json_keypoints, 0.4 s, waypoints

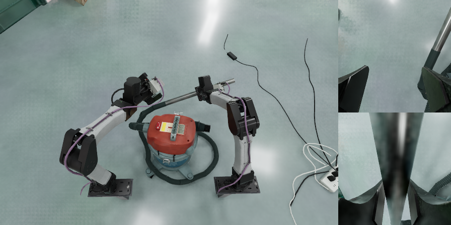R 545 -177 385, 72 -13 -68, -68 -32 -66, 33. L 448 113 554, 81 -47 -34, -58 -57 -58, 87. Camera -155 14 1260, 53 0 -85, -2 -100 -1
{"right": {"points": [458.6, -161.2, 466.2, 563.3, -168.2, 402.2, 527.1, -185.4, 367.0]}, "left": {"points": [350.8, 169.1, 594.9, 417.3, 82.1, 522.5, 479.1, 143.1, 584.6]}}

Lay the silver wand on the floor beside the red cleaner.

{"right": {"points": [431.3, -188.8, 394.6, 512.2, -214.6, 309.3, 496.4, -215.8, 297.1]}, "left": {"points": [280.5, 236.4, 620.8, 346.4, 161.6, 535.2, 400.5, 247.6, 568.5]}}
